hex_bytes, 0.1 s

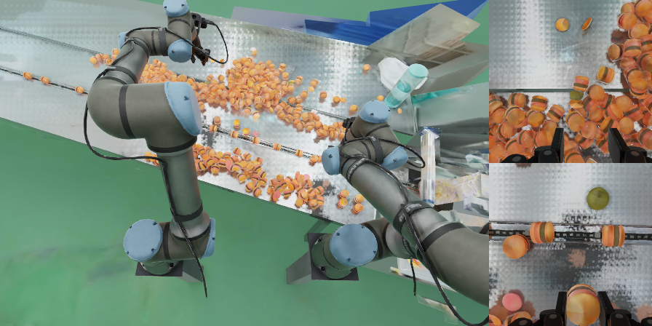R 371 914 480, -1 100 0, 96 0 -27, 31. L -187 815 918, 10 95 29, 95 0 -32, 43. Camera 999, 1 88 47, 100 -1 0

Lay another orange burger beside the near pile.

7939378117F9804819FFF800800800800800800803
